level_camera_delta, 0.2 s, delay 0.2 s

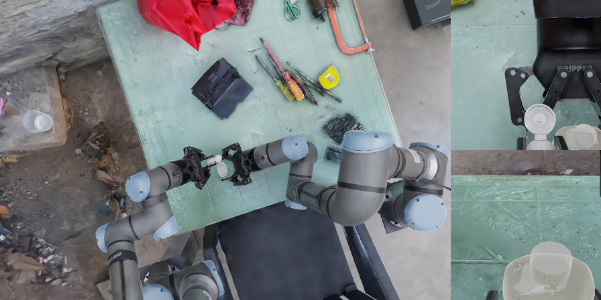R -54 1656 -90, -77 58 -26, -32 0 95, 64. L -85 1566 -57, 61 76 21, 32 0 -95, 23. Camera 1694, -2 100 -1, 100 2 0

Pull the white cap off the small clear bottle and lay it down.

R500500500500500500499 L482523516500500500477
